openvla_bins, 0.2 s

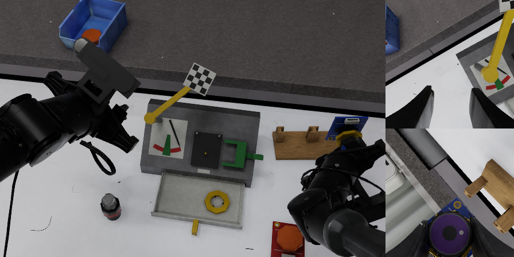R 288 38 764, 51 -38 77, -62 46 64, 34. L -128 -40 665, 24 -21 95, 77 64 -5, 33. Camera 758, 0 -58 -81

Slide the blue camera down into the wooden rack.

128 117 136 128 128 128 0 128 128 128 128 128 128 87
